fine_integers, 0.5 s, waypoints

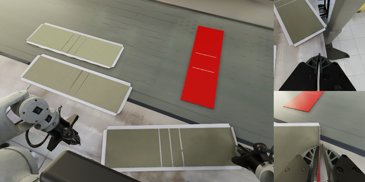R 395 -372 15, 59 25 -77, 39 -92 0, 15. L 156 237 56, -6 -42 -91, -99 13 0, 0. Camera 91 -41 771, 45 19 -87, 38 -93 0
39469,-37190,1475,-27789,-5582,-10020,1517,15593,23744,5635,18349,-20966,4064,0

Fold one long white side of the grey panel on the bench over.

39243,-36461,2055,-27804,-5630,-9998,1598,15596,23745,5636,18356,-20965,4065,0
